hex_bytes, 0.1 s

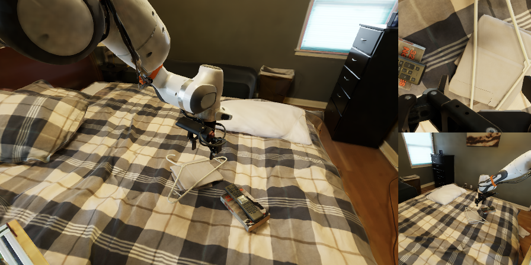R 27 506 612, -5 100 -5, -79 -1 62, 88. Camera 695, 2 55 84, 100 -3 0

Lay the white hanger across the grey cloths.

7FC7FB802800800800005
